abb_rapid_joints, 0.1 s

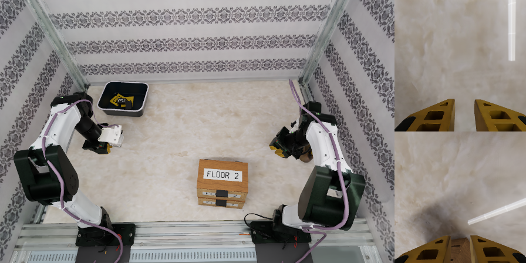R joints -15 79 61 -64 -23 25, 261 -309 128, 22 34 -91, -57 -71 -41, 13. L joints 8 94 79 -78 13 106, 280 309 134, -3 -21 -98, -99 11 1, 14. Camera -167 -41 893, 56 2 -83, -1 -100 -3
T_ROB_R: MoveAbsJ [-15.2,79.5,60.7,-63.6,-23.4,24.6], vmax, fine, tool0;
T_ROB_R: g_MoveTo 13.1;
T_ROB_L: MoveAbsJ [7.7,94.3,78.8,-78.0,12.9,105.5], vmax, fine, tool0;
T_ROB_L: g_MoveTo 13.5;

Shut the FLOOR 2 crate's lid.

T_ROB_R: MoveAbsJ [-16.6,79.8,61.1,-60.6,-28.5,22.8], vmax, fine, tool0;
T_ROB_R: g_MoveTo 11.8;
T_ROB_L: g_MoveTo 13.0;
